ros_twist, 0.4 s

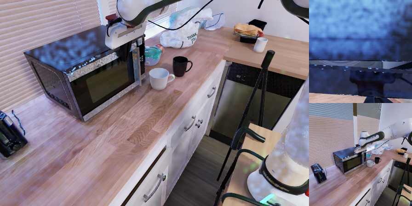R 682 -51 215, 24 0 -97, -1 -100 0, 0. Camera 182 472 569, 42 -63 -65, -83 -55 0

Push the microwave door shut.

twist: {linear: {x: 0.013, y: -0.002, z: -0.001}, angular: {x: 0.00, y: 0.00, z: 0.00}}
gripper: {position: 0.000}
